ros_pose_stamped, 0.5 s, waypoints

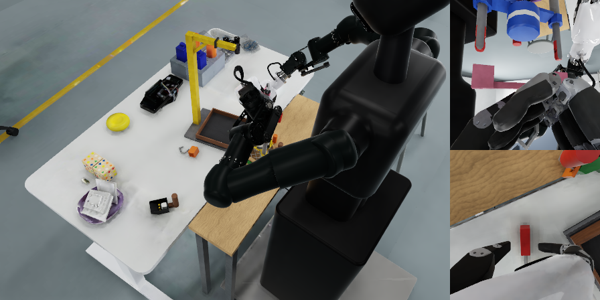R 423 -147 44, -4 1 -100, 31 95 0, 33, tips -15 117 192, -16 176 201, -26 128 150, -48 134 143, -69 139 137. L 315 3 307, -32 -80 -51, 92 -38 2, 19, tips 57 135 191, 60 177 200, 60 135 146, 80 139 136, 101 145 128. Camera -145 775 1143, 40 -48 -78, -77 -64 0
right_pose: {position: {x: 0.4234, y: -0.1474, z: 0.0438}, orientation: {x: -0.155, y: -0.988, z: -0.004, w: 0.019}}
right_gripper: {position: 0.0326}
right_thumb: {thumb_x: -0.0147, thumb_y: 0.1174, thumb_z: 0.1922}
right_index: {index_x: -0.0158, index_y: 0.1764, index_z: 0.2006}
right_middle: {middle_x: -0.0263, middle_y: 0.1275, middle_z: 0.1497}
right_ring: {ring_x: -0.0477, ring_y: 0.1339, ring_z: 0.1435}
right_little: {little_x: -0.0688, little_y: 0.1393, little_z: 0.1373}
left_pose: {position: {x: 0.3154, y: 0.0032, z: 0.3075}, orientation: {x: 0.725, y: 0.478, z: -0.407, w: 0.283}}
left_gripper: {position: 0.0187}
left_thumb: {thumb_x: 0.0574, thumb_y: 0.1355, thumb_z: 0.1907}
left_index: {index_x: 0.0601, index_y: 0.1772, index_z: 0.2003}
left_middle: {middle_x: 0.0598, middle_y: 0.1354, middle_z: 0.1461}
left_ring: {ring_x: 0.0797, ring_y: 0.1393, ring_z: 0.1362}
left_little: {little_x: 0.1006, little_y: 0.1446, little_z: 0.1283}

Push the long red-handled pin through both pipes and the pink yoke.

right_pose: {position: {x: 0.4222, y: -0.1481, z: 0.0351}, orientation: {x: -0.142, y: -0.990, z: -0.004, w: 0.019}}
right_gripper: {position: 0.0313}
right_index: {index_x: -0.0159, index_y: 0.1758, index_z: 0.2005}
left_pose: {position: {x: 0.3155, y: 0.0032, z: 0.3077}, orientation: {x: 0.725, y: 0.478, z: -0.407, w: 0.283}}
left_gripper: {position: 0.0000}
left_thumb: {thumb_x: 0.0574, thumb_y: 0.1352, thumb_z: 0.1908}
